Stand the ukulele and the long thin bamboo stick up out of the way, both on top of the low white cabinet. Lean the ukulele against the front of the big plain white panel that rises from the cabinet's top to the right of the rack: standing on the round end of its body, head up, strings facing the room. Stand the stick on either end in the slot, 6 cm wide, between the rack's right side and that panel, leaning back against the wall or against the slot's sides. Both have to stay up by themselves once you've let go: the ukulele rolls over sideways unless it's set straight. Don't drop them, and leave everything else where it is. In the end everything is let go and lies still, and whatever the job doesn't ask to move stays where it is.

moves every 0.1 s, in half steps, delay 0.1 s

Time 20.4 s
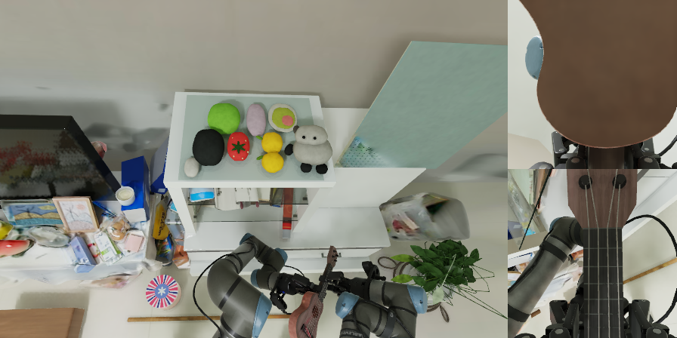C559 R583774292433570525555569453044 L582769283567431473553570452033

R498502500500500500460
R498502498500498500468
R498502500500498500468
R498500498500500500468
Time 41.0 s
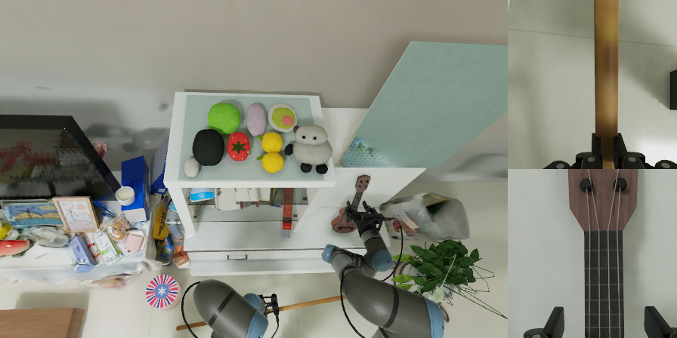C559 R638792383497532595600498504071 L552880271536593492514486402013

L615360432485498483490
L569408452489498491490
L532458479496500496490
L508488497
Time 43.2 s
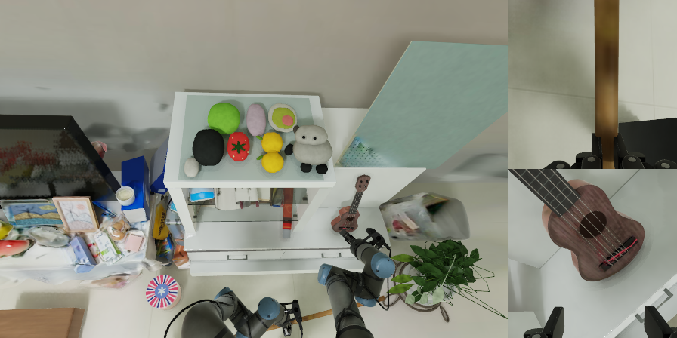C559 R627812339501587550569535437071 L568861261543589487513479403013

R470546337454546518500
R472542337455544512500
R474538339457542508500
R478534345459538506500
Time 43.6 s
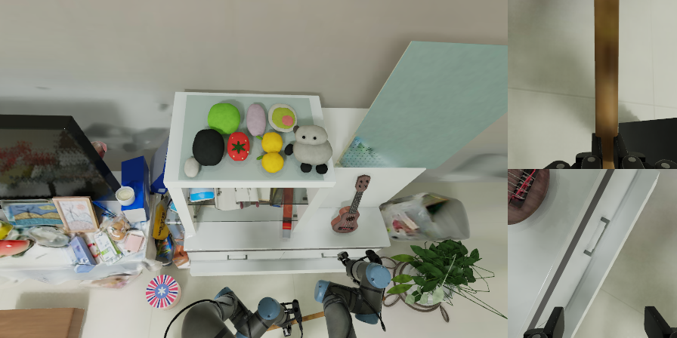C559 R622820308503598522545518413071 L568861261543589487513479403013

R481530354464534503500
R486526370468530499500
R488520388474526498500
R490516409478522498500
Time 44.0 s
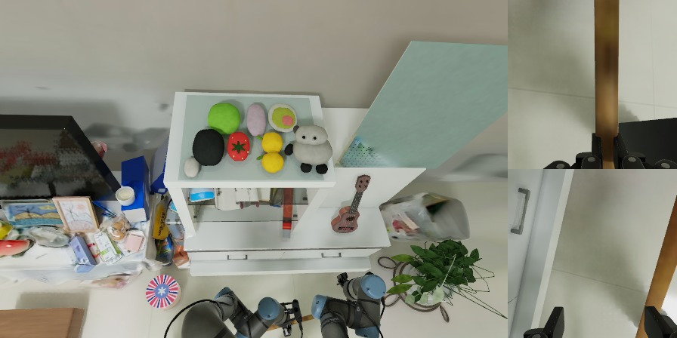C559 R619825284504600499526498403071 L568861261543589487513479403013

R494510431484516499500
R498506460490508499500
R499502484
R500500496
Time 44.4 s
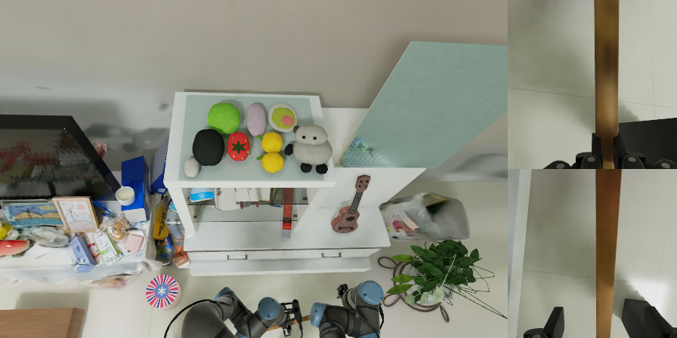C559 R618827274505600491519491402071 L568861261543589487513479403013

hold
hold
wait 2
R500510498500500500482
R500520498500500500482
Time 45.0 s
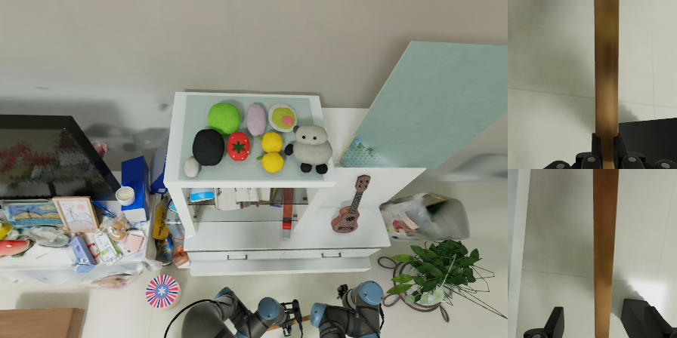C559 R618827274505600492519491402069 L568861261543589487513479403013

R500526498500500500484
R500524498
R500518498
R500516498500500500482
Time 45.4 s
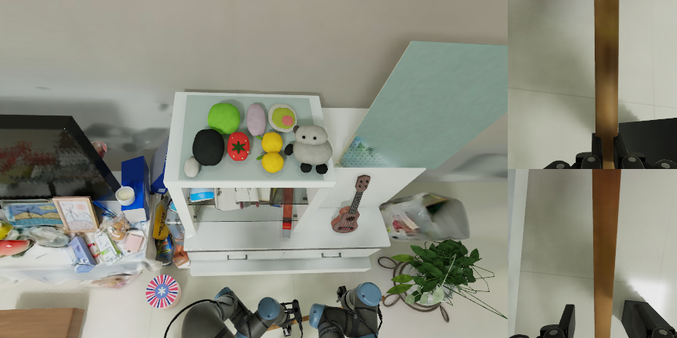C559 R618831274505600492519491402053 L568861261543589487513479403013

R500516498500500500482
R500516498500500500483
R500516498
R502514500
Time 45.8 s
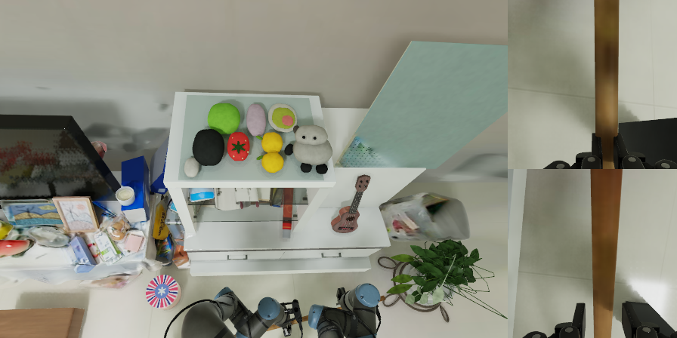C559 R618834273505600492519491402035 L568861261543589487513479403013

R502512500
R500510500
R500510498
R500510498
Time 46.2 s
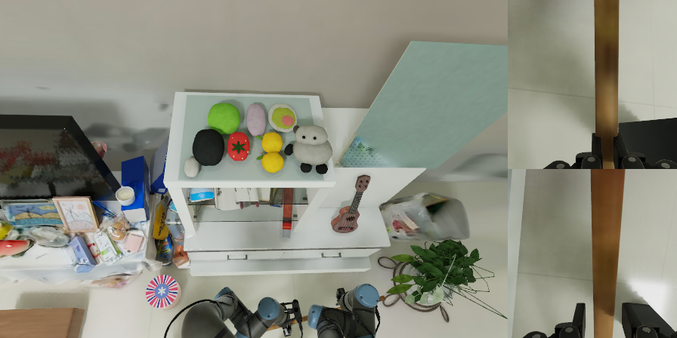C559 R618836273505600492519491402035 L568861261543589487513479403013

R500510500
R500508500
R500508500
R500506500
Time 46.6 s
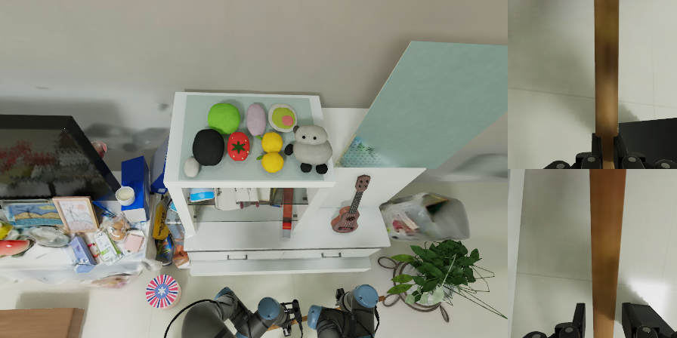C559 R618837273505600492519491402035 L568861261543589487513479403013

R500506500
R500506500
R500506500
R500506500
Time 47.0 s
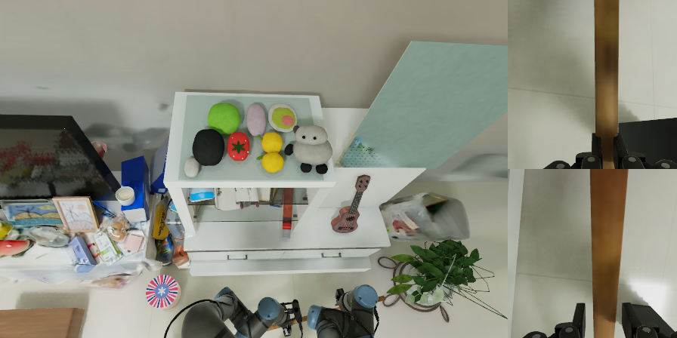C559 R618838273505600492519491402035 L568861261543589487513479403013

R500506500
R500506500
R500506498
R500506498
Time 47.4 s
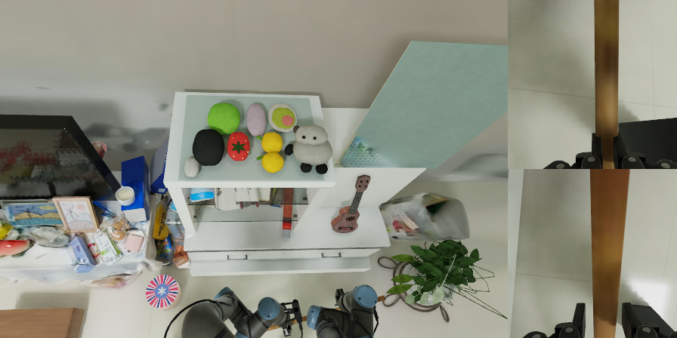C559 R618839273505600492519491402035 L568861261543589487513479403013

R500506500
R500504500500500500466
R500502500500500500466
R500500500500500500468
